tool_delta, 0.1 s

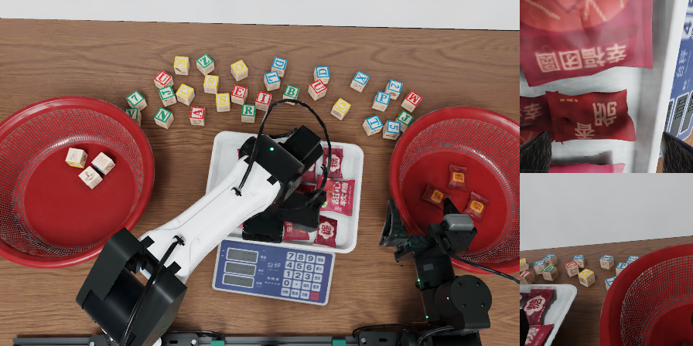R 305 727 215, -6 7 100, 99 8 6, 100. L 38 794 205, 1 100 -6, -11 -6 -99, 67. Camera 913, 4 94 35, 100 -4 0

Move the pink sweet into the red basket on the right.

R500500500500500500501 L500499492500500499502
